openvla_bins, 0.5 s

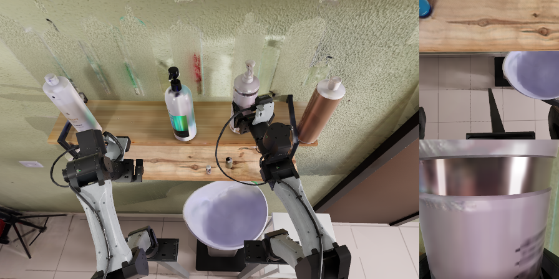R 113 -117 748, -35 -84 41, 94 -29 19, 74. L -267 97 757, 4 12 99, 100 1 -4, 98. Camera 990, -2 -55 -83

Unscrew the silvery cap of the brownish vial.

129 127 127 128 128 128 255 128 128 128 128 128 128 255
